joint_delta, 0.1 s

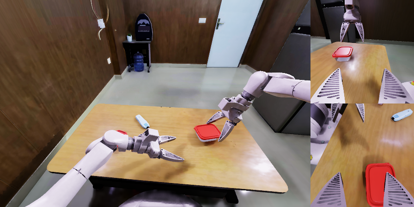R joints 29 -55 -97 -55 26 15 78, 540 -302 130, -7 42 -90, 99 17 0, 119. L joints 48 28 23 -100 -8 13 -57, 437 -83 109, 17 -91 -38, -98 -18 0, 119. Base. Camera 43 24 680, 81 2 -58, 2 -100 0

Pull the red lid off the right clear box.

B510500500
